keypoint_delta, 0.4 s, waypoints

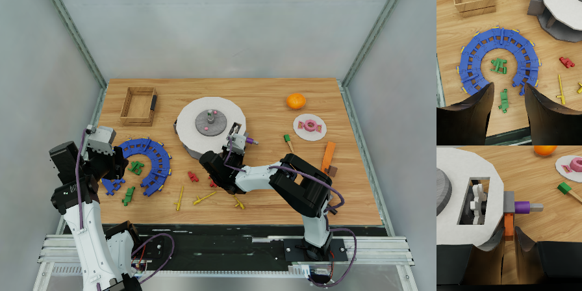R 69 862 491, 40 17 90, 92 -3 -40, 12. L -325 725 372, 20 54 81, 97 1 -25, 43. Camera 941, -2 86 50, 100 2 0

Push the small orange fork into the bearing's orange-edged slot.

R500500500486500506514500494 L500500500504500499495500501
